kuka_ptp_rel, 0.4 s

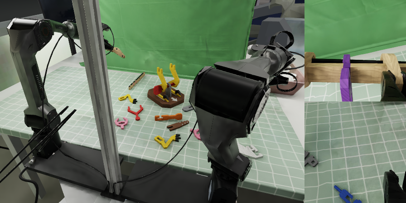R joints -27 56 -43 27 38 -36, 279 -369 227, 75 -8 -66, -10 -100 0, 15. L joints 2 94 -72 3 10 10, 505 317 232, 88 4 -48, -9 -96 -25, 8. Camera -390 -207 531, 81 25 -54, 29 -96 0

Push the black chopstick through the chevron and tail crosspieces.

L: PTP_REL {A1 0.41, A2 2.84, A3 1.02, A4 0.85, A5 6.58, A6 -3.99}
L: GRIP(0.0)
